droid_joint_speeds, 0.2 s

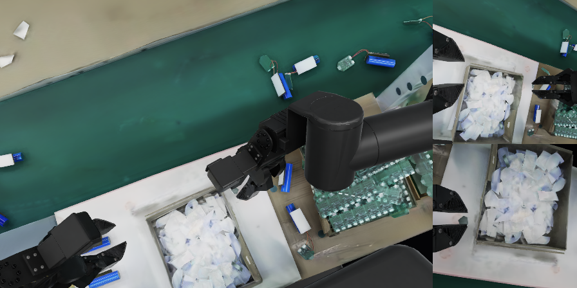R joints -58 -35 77 -128 -11 72 60, 301 7 123, -17 32 -93, 97 24 -10, 17. L joints 32 62 38 -154 13 60 -78, 271 253 262, 13 -49 -86, -96 -26 0, 33. Camera 192 94 1030, 22 -8 -97, -33 -94 0

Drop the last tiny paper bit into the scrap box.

[0.06, 0.13, 0.10, -0.06, 0.06, -0.25, -0.08, 0.90, 0.00, 0.00, 0.00, 0.00, 0.00, 0.00, 0.00, 0.69]
